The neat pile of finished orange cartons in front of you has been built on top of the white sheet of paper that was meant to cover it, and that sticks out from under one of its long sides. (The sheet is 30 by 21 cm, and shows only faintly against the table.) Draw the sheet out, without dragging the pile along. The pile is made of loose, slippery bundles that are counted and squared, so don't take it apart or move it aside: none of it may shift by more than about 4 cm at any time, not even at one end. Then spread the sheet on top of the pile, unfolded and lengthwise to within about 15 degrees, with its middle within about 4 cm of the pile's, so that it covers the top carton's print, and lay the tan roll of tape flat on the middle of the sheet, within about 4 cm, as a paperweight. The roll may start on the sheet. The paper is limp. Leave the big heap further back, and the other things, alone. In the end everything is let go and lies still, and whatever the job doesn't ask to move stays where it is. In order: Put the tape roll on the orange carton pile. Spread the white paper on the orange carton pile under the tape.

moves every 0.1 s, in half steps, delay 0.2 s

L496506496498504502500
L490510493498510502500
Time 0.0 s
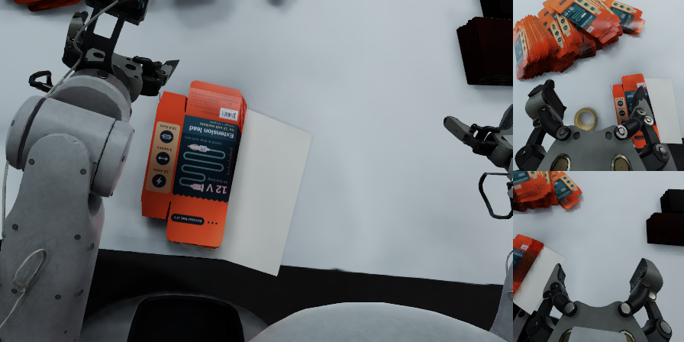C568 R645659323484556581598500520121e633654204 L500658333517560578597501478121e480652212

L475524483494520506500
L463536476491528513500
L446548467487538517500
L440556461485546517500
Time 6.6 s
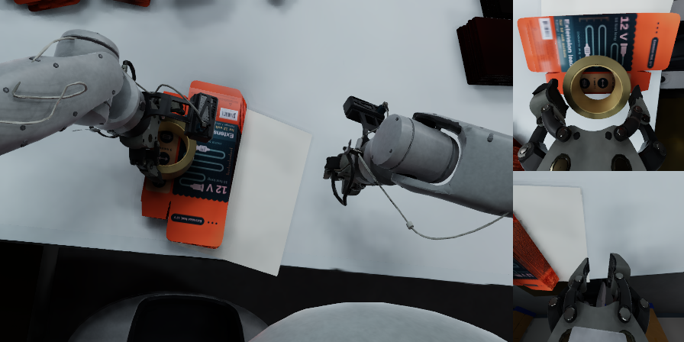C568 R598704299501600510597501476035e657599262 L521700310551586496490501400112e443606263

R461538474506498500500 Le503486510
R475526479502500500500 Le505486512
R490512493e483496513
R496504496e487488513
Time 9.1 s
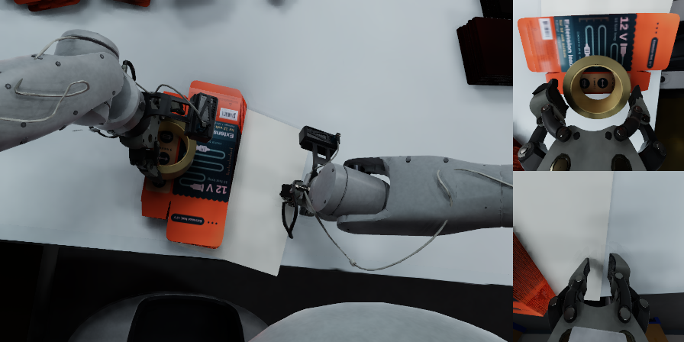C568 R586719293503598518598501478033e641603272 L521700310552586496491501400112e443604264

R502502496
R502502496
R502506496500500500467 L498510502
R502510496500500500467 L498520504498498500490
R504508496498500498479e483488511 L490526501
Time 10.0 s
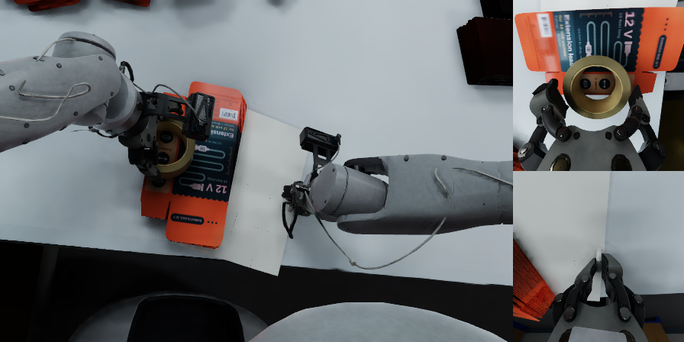C568 R587720293502598517597502478009e639601273 L521703311553585496491501400112e444605265

R502506496e490492505 L475522491498500506490
R502506496e490492505 L477520491498500506490
R502504496 L479520491498500506490
R502504496 L479520491498500506490
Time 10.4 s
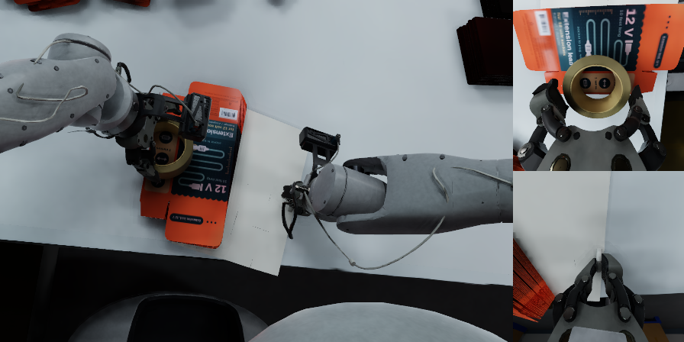C568 R587720293503598517598501478009e638600274 L521704311554584497491502400112e444606265

R502504496 L479518491498500506490
R502504496 L479518491498500506490
R502506496 L479518491498500506490
R510502493 L479518491498500506490
R518498491 L479518491498500506490
R539494488 L479518491498500506490
R563492484e526468495 L481518491498500506490
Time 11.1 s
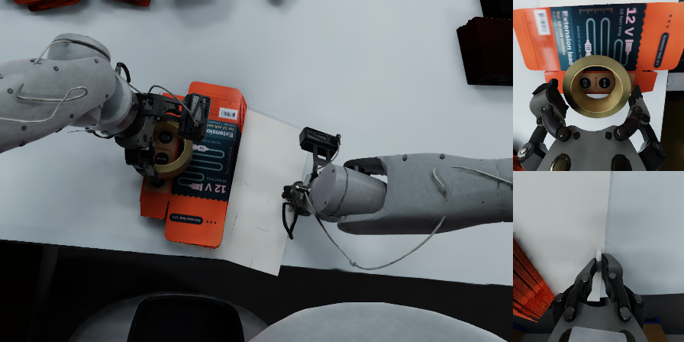C568 R587720293502598518598502478009e639599274 L521704311554584497491502400112e444606265

R587494481498500494492e539462488 L481518491498500506490
R597490485 L481518491498500506490
R597492483 L481516491498500506490
R595492483 L483516491498500506490
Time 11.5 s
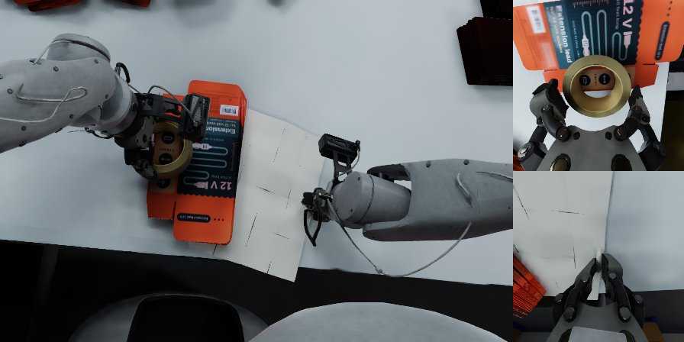C568 R598718290502599517598501480009e644594272 L520704311554584497491502400112e444606265

R573494488 L483516491
R552494491 L483514491
R526496497 L485514491
R512498501e512502491 L485514491
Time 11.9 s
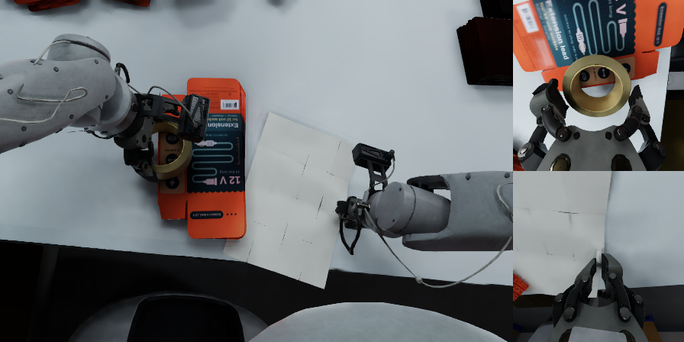C568 R613717286503599517598501479009e653589267 L520704311553585497491502400112e444606265

R504500502 L485514491
L485514491
L485514491
L485514491
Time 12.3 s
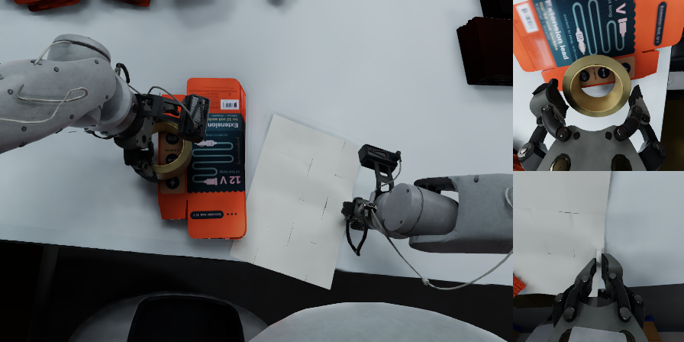C568 R615717286503599517598500479009e655589266 L520705311553585497491502400112e444606265

L485514491
L485514491
L485514491
L485514491
R496500502 L485514491
R492500502 L485514491
R492500502 L485502491
R494500500 L485488491
R494498500 L495462490
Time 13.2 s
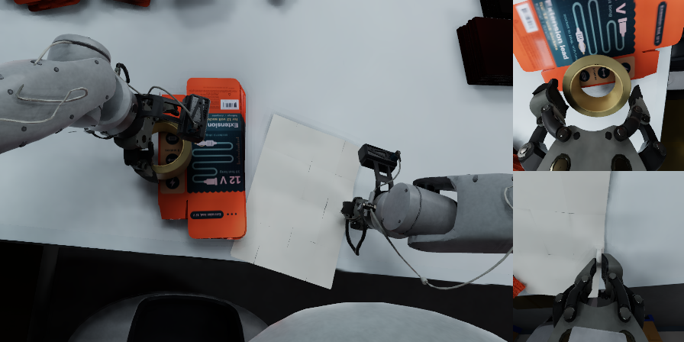C568 R615717286504598517598500479009e655589266 L520704311553585497491502400112e444605264

R494498498 L510438491
R494500498 L539444484
R496500500 L559460475500498500490
L588480457
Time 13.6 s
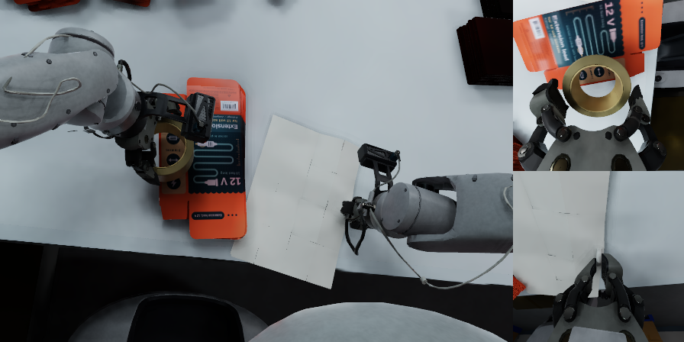C568 R615717286504598517598500479008e655589266 L521697309551586496491501400112e442602264

L608490452500500498490
L615496442
L613500438498500500490
L613498440
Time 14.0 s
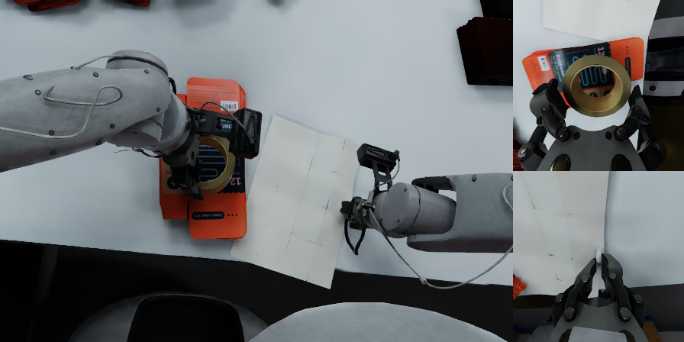C568 R615717286504599517598500479008e655589266 L539693301551586497494501400112e446604267

L615498440500500498490
L603500446e561550513
L591500447e560550507
L570516462498498498490
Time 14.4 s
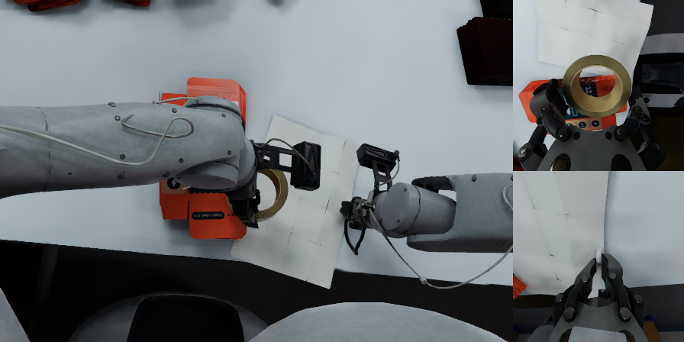C568 R615717286504599517598500479008e655589266 L562692290551586499495501400112e457611272

L554530471
L525556481
L507572488
L490574495
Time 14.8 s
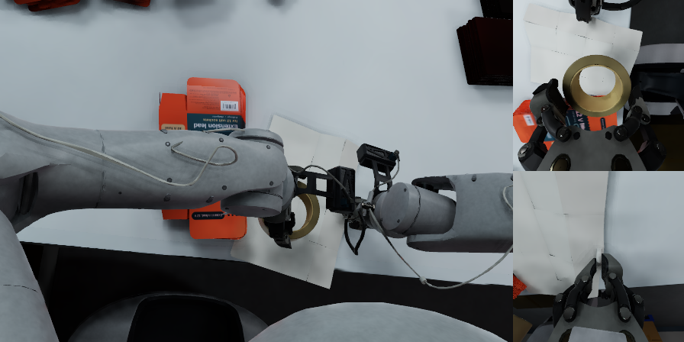C568 R615717286504599517598500479008e655589266 L575696284552585499496501400112e467619273

L490560495
L494540496
L496526496
L494514496
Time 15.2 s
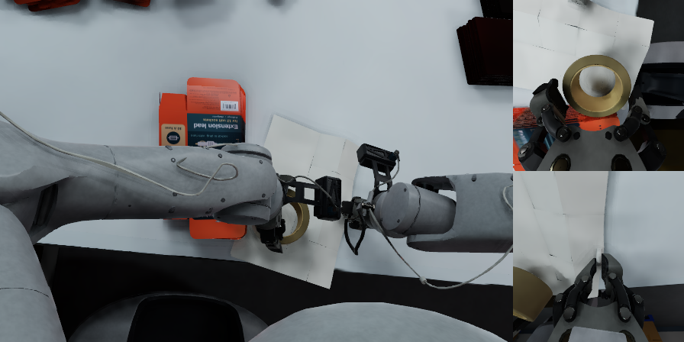C568 R615717286504599517598500479008e655589266 L575708283552585499496501400112e471623271

L488508497e491508490
L478504497
L470502500
L468502502
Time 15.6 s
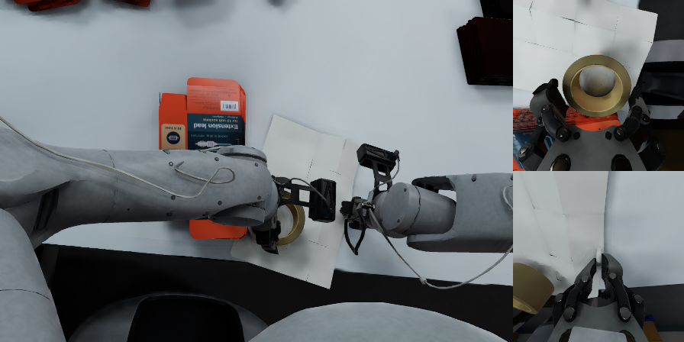C568 R615717286504599517598500479008e655589266 L574710283552585498496501400112e470624270

L462506504
L460506504
L460508504
L468508504
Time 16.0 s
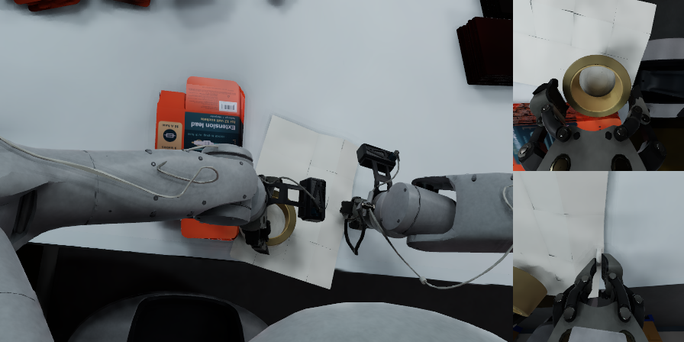C568 R615717286504599517598500479008e655589266 L569710283553585498496500400112e466623269

L472508504
L480506503
L486506503
L490506503
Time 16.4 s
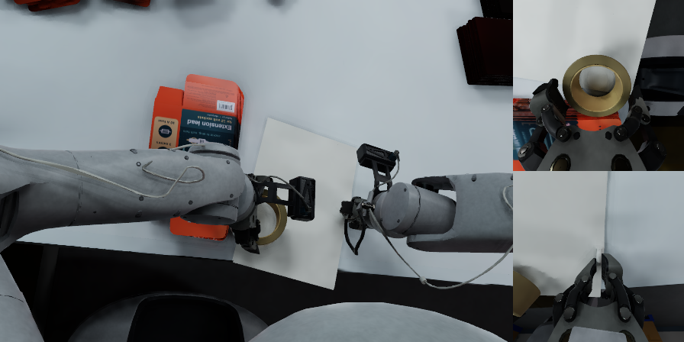C568 R615717286504599517598500479008e655589266 L565710283553585498496500400112e462622268

L490506503
L490506503
L490506503
L490506503
L492504502
L494504502
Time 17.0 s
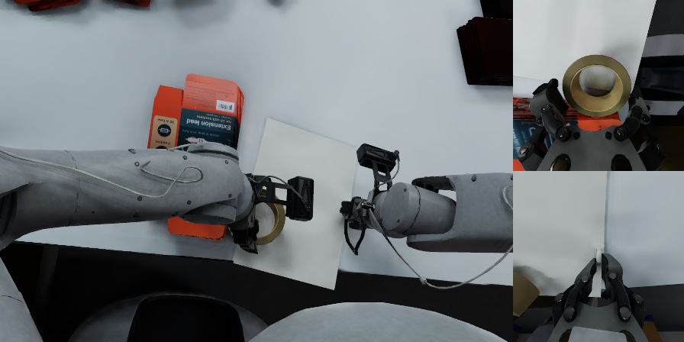C568 R615717286504599517598500479008e655589266 L564710283553585498496500400112e462622268

L496504502
hold
hold
hold
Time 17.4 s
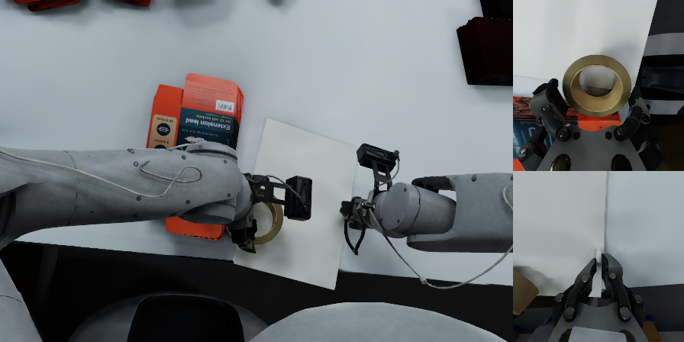C568 R615717286504599517598500479008e655589266 L563711283552585498496500400112e462622268

hold
L502486500
L504474500
L510440501
L518414501
R494488502 L508414506
R488476507500500502493 L494428508
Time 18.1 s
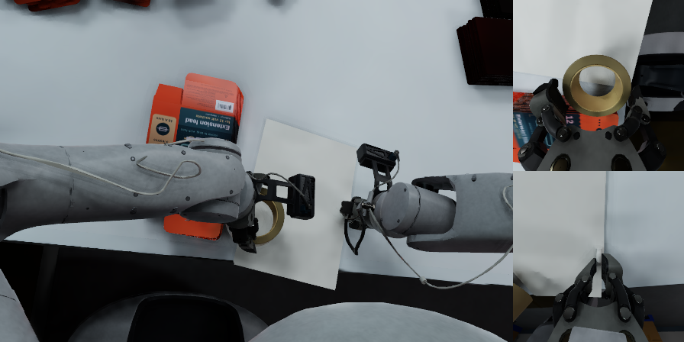C568 R615717286504599517598500479008e655589266 L563704283550586498496500400112e460619269

R471448518500498506493 L461454518500492500490
R461426524500496506493 L441472525500486500490e446484471
R448398537502496508493 L406486535500482502490e429480454
R440382541503494510493 L388492538498480502490
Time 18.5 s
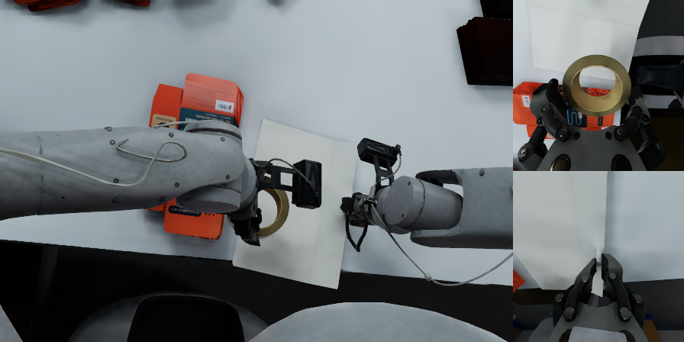C568 R611710288502599516598501480008e655584266 L557693286550586500500500400112e453613267

R437372548505494510493 L374494545498478502490
R439372547505494510493 L374492545500478502490
R434372546505494510493 L372494545500478502490
R434374546507494510493 L374494543498478502490
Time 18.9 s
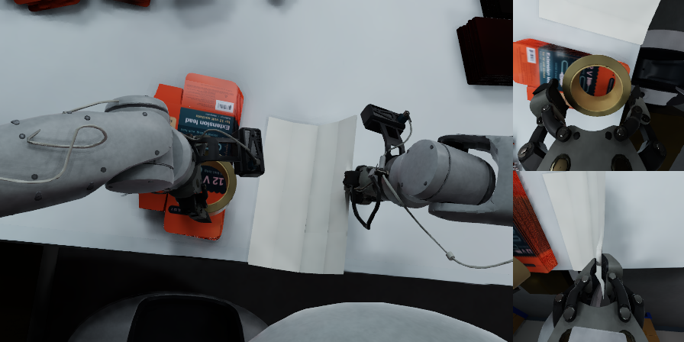C568 R599687295495599516598507484008e655570264 L533692295547588507514500401112e438606257

R422380544507492510493 L370494547498478502490
R412388541505492510493 L371492549500478502490e467472450
R394406540504494508493e433446514 L369492553502476504490e475478453
R384422536502496508493e415454523 L370496547500476502490
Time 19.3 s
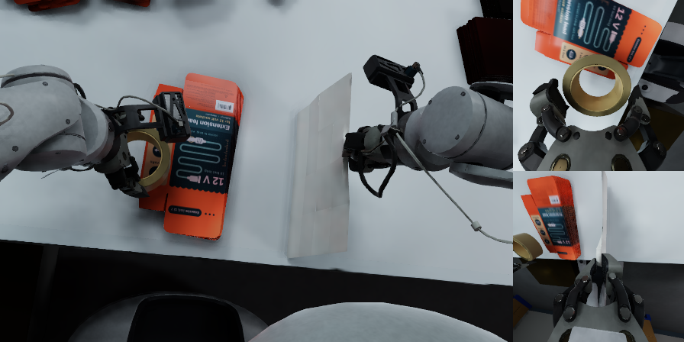C568 R585663303488598517598515488008e651558262 L505691304544589513529499404112e429598247

R369446529502496506493 L378496545500478502490
R361464524504498504493 L382496545500480504490
R355486514502496504493 L406494537500484502490
R352498510 L426492536502486500490
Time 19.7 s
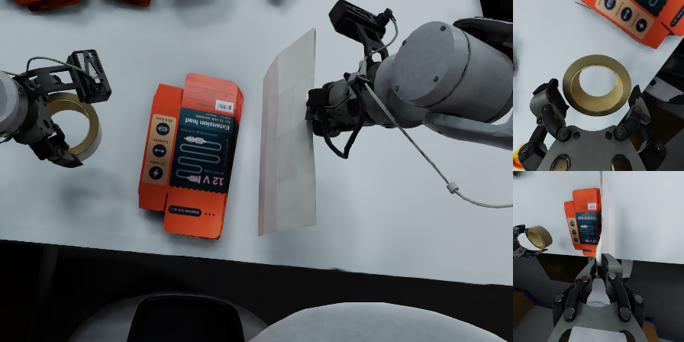C568 R561648310483597519597520489008e635551267 L477691313538591519544500410112e425593240

R354504508498498504493e373516521 L457494524502492498490
R350506506e368518509 L475494517502494498490
R362504510502498504493 L495494510
R368506505 L504494508
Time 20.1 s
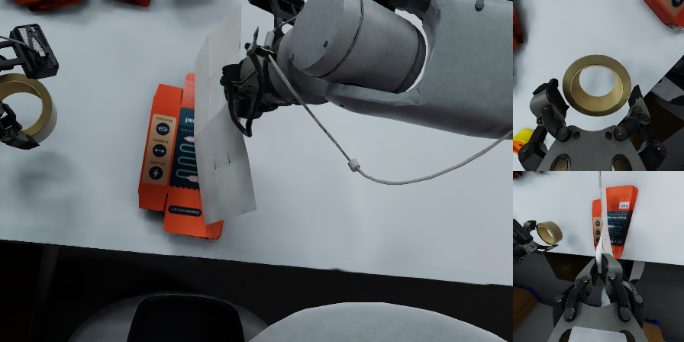C568 R532647313480596519597522490008e612555272 L463691318535591522551501414112e424592239

R388506502498498504493 L510494505
R402506501 L510494505
R432514502500500504493 L510494505
R452522501 L510494505
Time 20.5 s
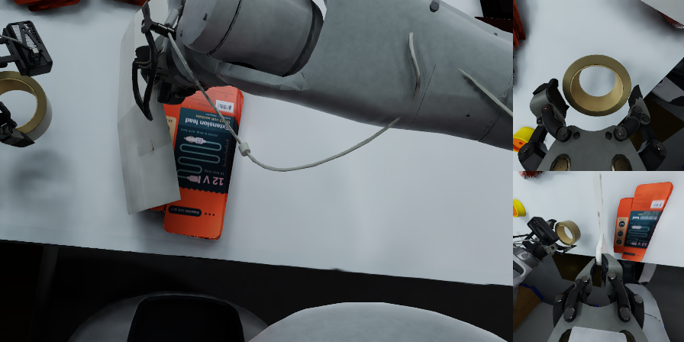C568 R508647315477595519596525490008e591561272 L461691318535591522552501415112e424592239

R496536498500500502493e496514502 L508496504
R528546494500500504493 L508498502
R574560492 L506498500
R600568491498500504493 L502500500
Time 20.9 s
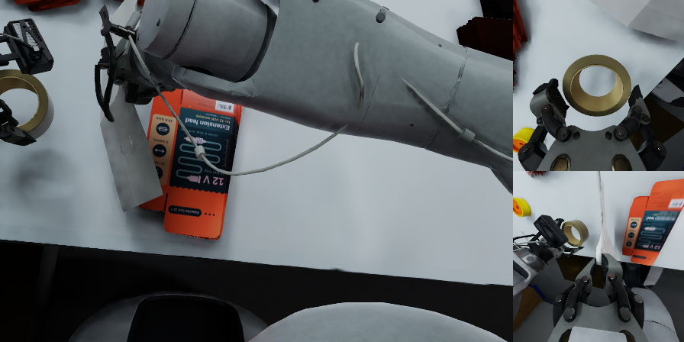C568 R502652315475595520596528491008e586566271 L462690319535591523552501414112e424592239

R616578490498500504493
R622584489498502504493
R617594488496502508493 L510500499500502502490
R611602486497502512493e607558514 L522500499500506502490
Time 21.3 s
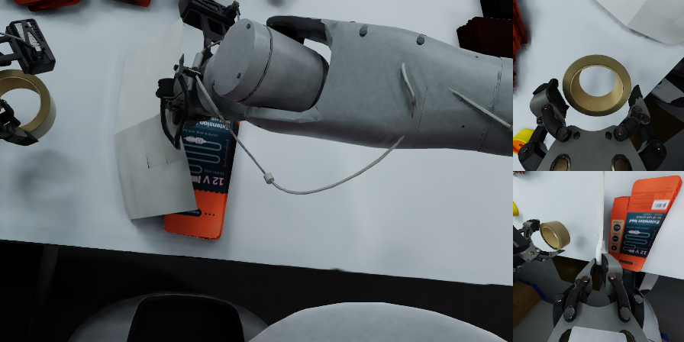C568 R520666314471593521595531492008e602568276 L463690319536591523552501414111e425592239

R605606484497502512493e603572508 L556500495500512500490
R599608483497504514493 L580502494498516500490
R587596485497504514493 L612504490498522500490
R581584486497502512493 L628502489500524502490
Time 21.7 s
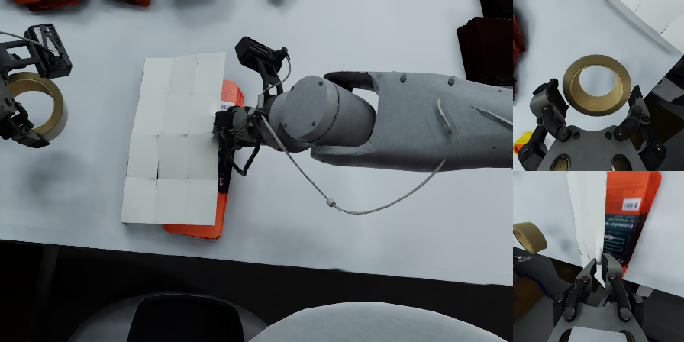C568 R541685312463590522592540493008e621577279 L470691318536591520547501412111e426594241

R563564488499502512493 L639502484500526500490
R556554491499502510493e547544485 L639504484500528500490e538552544
R538536496498502506493e535534488 L631504487498526502490e545556546
R526524497 L627504485498524500490
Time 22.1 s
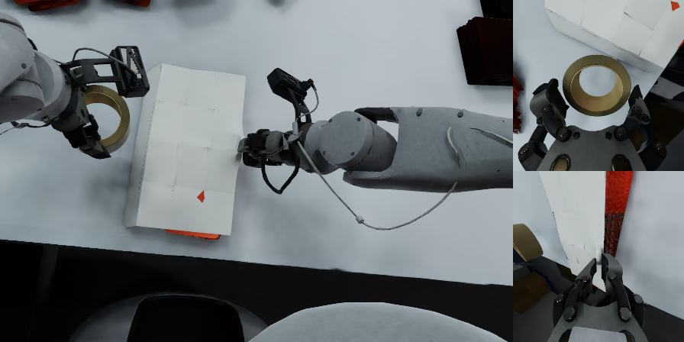C568 R554700310454586522587548493008e632586277 L495691316537592514531502405111e431600249

R508510498 L611508486498524500490
R504504498 L596514491500524500490
L574526492500514500490
L560534493
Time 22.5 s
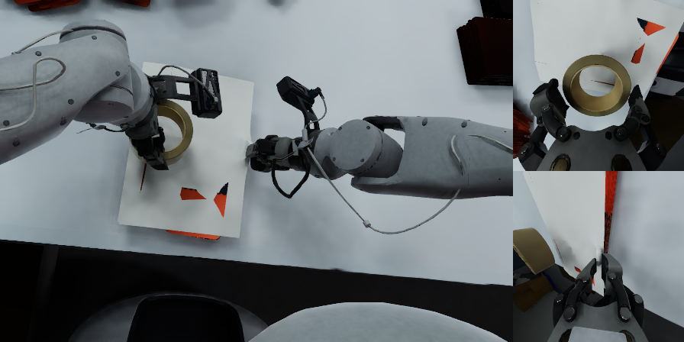C568 R558703310453585522586550492008e636590276 L520692314538592506514501401111e440609258

L542536492
L532536490
L518528493
L510520493e510518495
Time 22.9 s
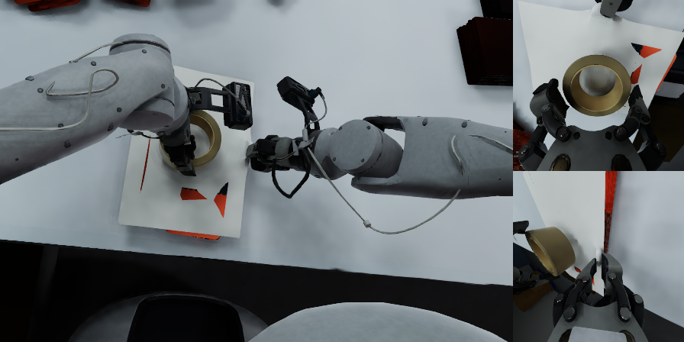C568 R559703310453585522586550491008e636590276 L531698313539592505510501401111e448615263

L502510494e504514494
L502506494
L500502496
L500502496
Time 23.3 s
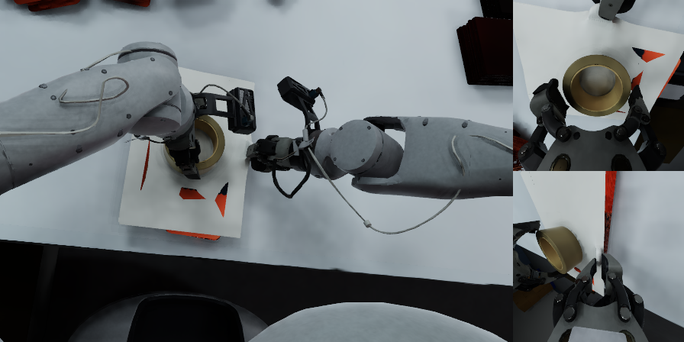C568 R559704310453585522586550491008e636590276 L533701313539592505510501401111e450617263

L500504496
L500504496
hold
hold
hold
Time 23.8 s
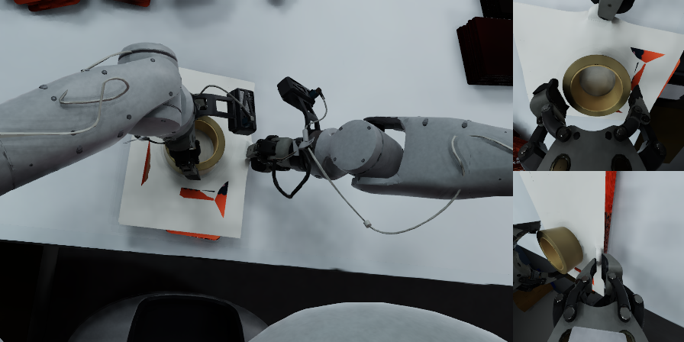C568 R559704310453585521586550491008e636590276 L533701313539592505510501401111e450617263

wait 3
R500500500500500502529 L500500500500500500514
R500500500500500502529 L500500500500500500510
R502502500500500500522 L500500500500500500508
R500500500500500500506
hold
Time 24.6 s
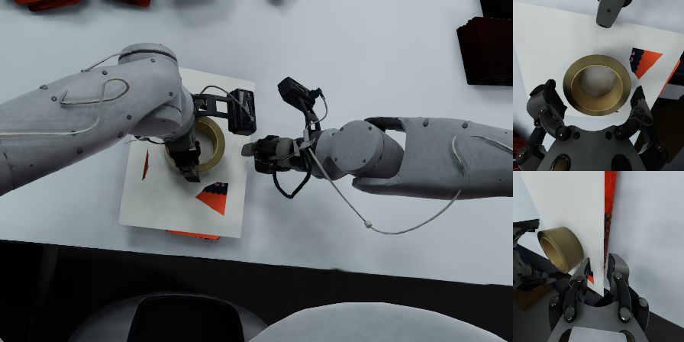C568 R559704310452585521586551491033e637591276 L533701313539592505510501401119e450617263

hold
hold
R506494500 L494490498
R514488499 L490480499
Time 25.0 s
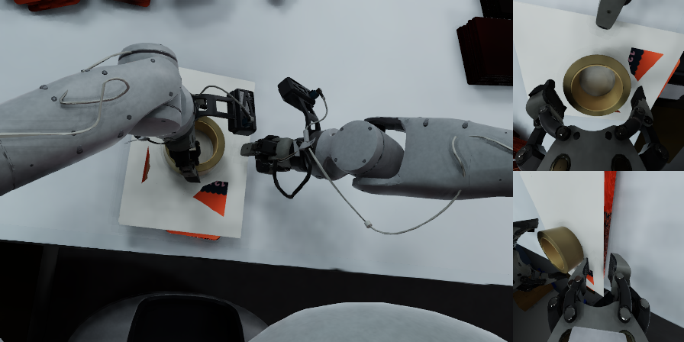C568 R559704310452585521586550491036e637590275 L533701313539592505510501401120e450617263

R534472500 L476454501
R550458499 L468432504
R574442500 L439414513504492494500
R590432499 L415406515505484486500
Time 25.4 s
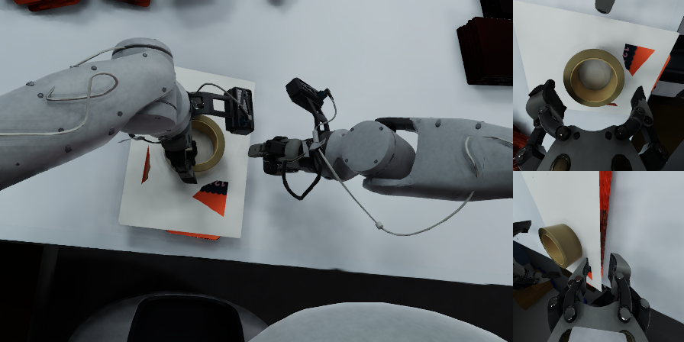C568 R563700308452585521586550492036e641587274 L530695311539592504510500400120e446614261

R600426500e593448437 L391414520505478482500
R598426499e592456427 L389424518505478480500
R570444502 L415452513503482488500
R546464503 L444470509504488492500
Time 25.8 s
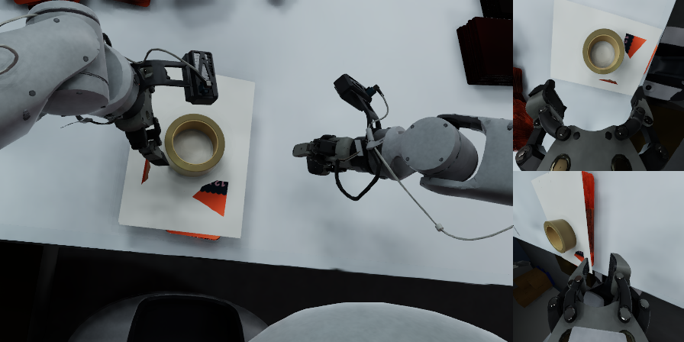C568 R581688307452586520586550492036e655577265 L513678314548587511521500402120e433603251

R520482503 L480486501502496494500
R506492504 L488496501
hold
hold
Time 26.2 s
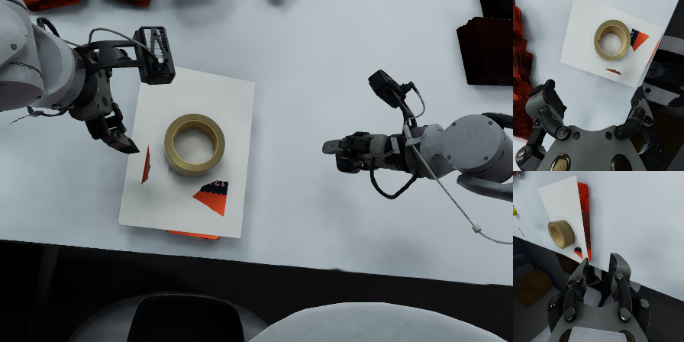C568 R589682307452585521586550491036e663573258 L503672315552584516527501404120e427596244

hold
hold
hold
hold
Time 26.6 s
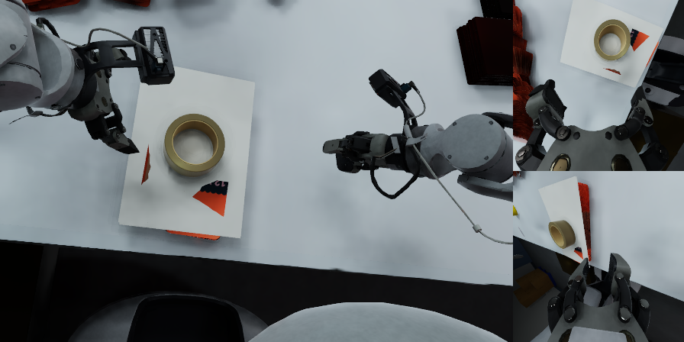C568 R589681307452585521586550491036e663572258 L503672315552584516527501404120e427596244

hold
hold
hold
hold
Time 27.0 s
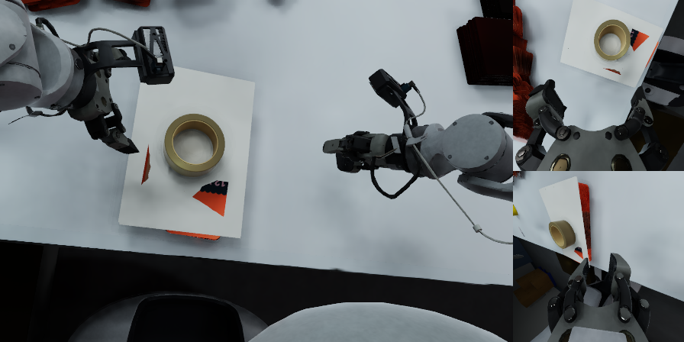C568 R589681307452585521586550491036e663572258 L503672315552584516528501404120e427596243

hold
hold
hold
hold
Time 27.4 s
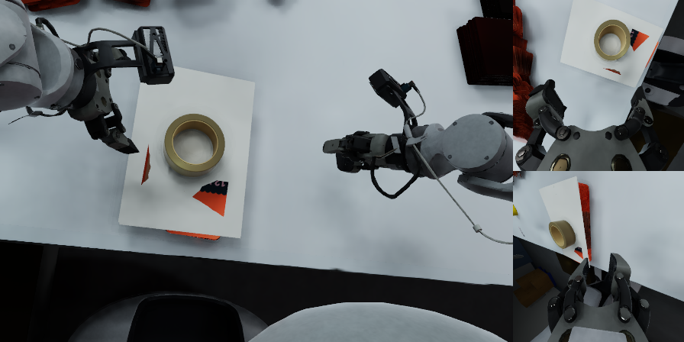C568 R589681307452585521586551491036e663572258 L503672315552584516528501404120e427596243

done
